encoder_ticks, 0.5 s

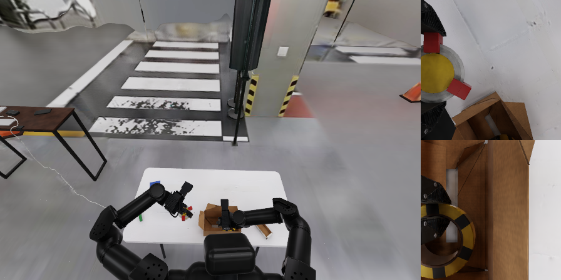R joints -79 -28 117 -106 -144 -2 -62, 369 -37 48, 18 0 -98, 2 -100 0, 21. L joints -70 63 -68 -112 147 70 70, 376 212 235, 18 -10 -98, -47 -88 0, 91. Camera -52 58 1299, 70 1 -71, 3 -100 2
1145,1735,3377,844,407,2029,1341,21,1246,2763,1275,769,3722,2839,2844,91

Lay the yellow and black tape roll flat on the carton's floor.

1168,1745,3380,872,426,2030,1353,5,1246,2763,1275,769,3722,2839,2844,78
